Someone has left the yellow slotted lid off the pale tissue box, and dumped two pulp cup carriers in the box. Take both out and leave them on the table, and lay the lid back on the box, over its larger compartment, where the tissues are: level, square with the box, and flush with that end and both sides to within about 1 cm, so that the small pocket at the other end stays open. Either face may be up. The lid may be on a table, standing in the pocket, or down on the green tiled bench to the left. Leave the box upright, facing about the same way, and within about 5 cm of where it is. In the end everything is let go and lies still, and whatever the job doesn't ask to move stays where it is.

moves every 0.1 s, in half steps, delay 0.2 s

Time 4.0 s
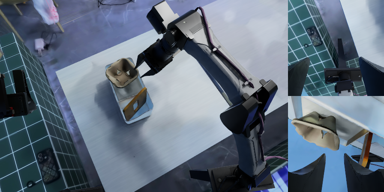C570 R497651327457590503563533430032 L418620286495589544599500513087

R491514493
R491512493
R489510494
R489510494
R489510494
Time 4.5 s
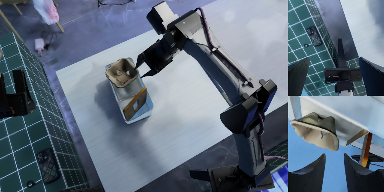C570 R497651327457590502563532430032 L418620286495589544599500513087

R489508494
R489508494
R489508494
R489508494
R489508494
R489508494
R489508494
R489508494
R489508494
R489508494
R489508494
R491506495
R492502497
R494502497
R494502497
R480518487
R469532478502498502500
R474530472
R481516473
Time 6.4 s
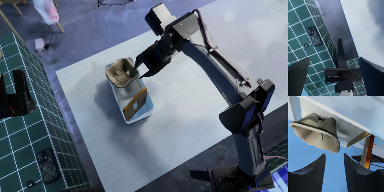C570 R494654327457590502564532430032 L418620286495589544599500513087

R486498488505500505500
R489496492505502505500
R493486491
R491478493506500503500
R493478495508500503500
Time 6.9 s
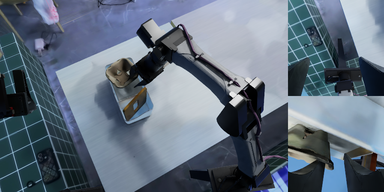C570 R490665324458591499565529430032 L418620286495589544599500513087

R490482497508500503500
R492488499508500503500
R492490497
R494494497
R496490497
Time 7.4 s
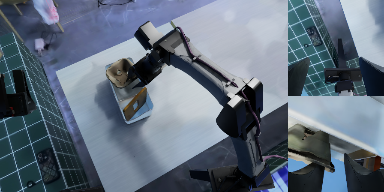C570 R488666323457590499565530430032 L418620286495589544599500513087

R498488498
R500484498504500501492
R500484498504500501492
R500484498504500501484
R500484498504500501485
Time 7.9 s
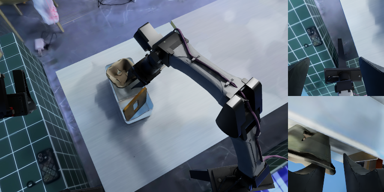C570 R488667323457590499565531430027 L418620286495589544599500513087

R500484498504500501487
R500484500504500501491
R500484498504500501493
R500486498504500501494
R500488498504500501495
